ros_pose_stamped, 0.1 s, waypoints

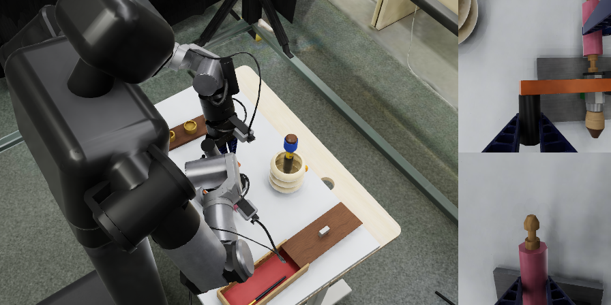R 281 -44 52, 28 4 -96, -95 -13 -28, 21. L 349 60 90, -3 -45 -89, -99 -14 10, 18. Camera -134 -641 1369, 32 47 -83, 83 -56 0
right_pose: {position: {x: 0.2813, y: -0.0437, z: 0.0518}, orientation: {x: -0.745, y: 0.652, z: -0.093, w: 0.106}}
right_gripper: {position: 0.0212}
left_pose: {position: {x: 0.3493, y: 0.0595, z: 0.0904}, orientation: {x: 0.742, y: -0.630, z: 0.139, w: 0.185}}
left_gripper: {position: 0.0181}

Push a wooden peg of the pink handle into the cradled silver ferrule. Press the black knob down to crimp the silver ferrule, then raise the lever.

right_pose: {position: {x: 0.2789, y: -0.0311, z: 0.0514}, orientation: {x: -0.747, y: 0.651, z: -0.088, w: 0.105}}
right_gripper: {position: 0.0000}
left_pose: {position: {x: 0.3494, y: 0.0599, z: 0.0909}, orientation: {x: 0.741, y: -0.630, z: 0.138, w: 0.186}}
left_gripper: {position: 0.0000}
